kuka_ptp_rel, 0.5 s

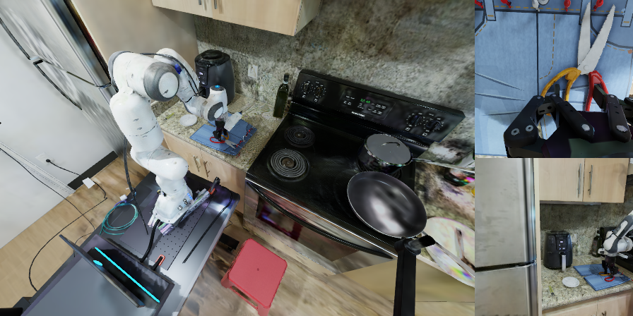R joints -3 0 -2 -151 0 151 -92, 428 -36 29, 0 0 -100, -100 9 0, 58. Camera -260 -488 881, 54 27 -80, 44 -90 -1

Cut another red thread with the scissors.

PTP_REL {A1 0.38, A2 0.00, A3 -0.46, A4 0.02, A5 -0.01, A6 -0.01, A7 -0.08}
GRIP(58.2)
